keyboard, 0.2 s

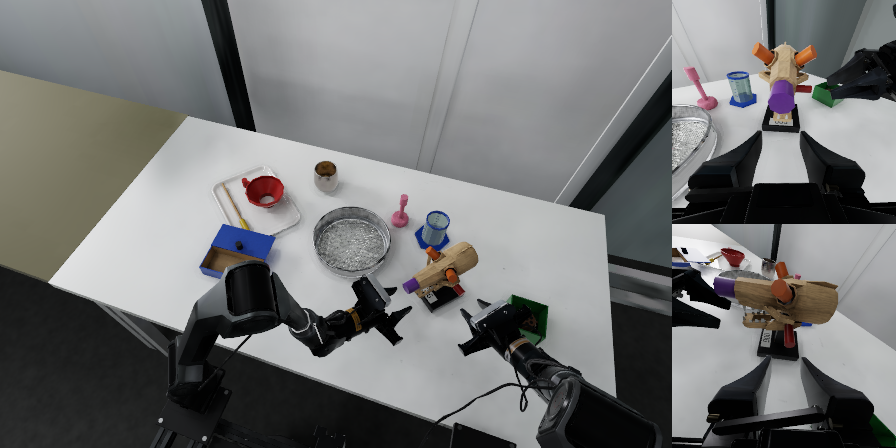R 299 821 351, -30 47 83, 87 -22 45, 35. L 140 848 383, 81 32 49, 52 -1 -85, 49. Camera 928, 0 82 58, 100 1 0

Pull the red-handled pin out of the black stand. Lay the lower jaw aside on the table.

R> a2 f2 w8 x1 L> d7 w4 l1
